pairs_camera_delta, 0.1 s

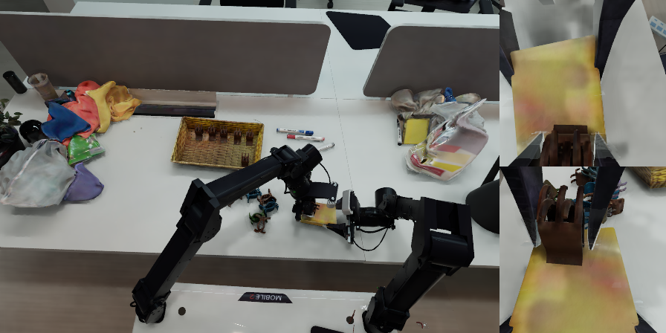R 233 149 921, -93 2 38, 21 -79 57, 60. L 188 129 897, 46 64 61, -31 76 -57, 25. Camera 896, 1 -56 -83

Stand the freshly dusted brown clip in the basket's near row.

R: position x=+0 y=-2 z=-1 rotation rx=+0.4 ry=-0.3 rz=+0.4 grip=-39 | L: position x=+11 y=+4 z=-1 rotation rx=-0.2 ry=-1.0 rz=+0.1 grip=-7
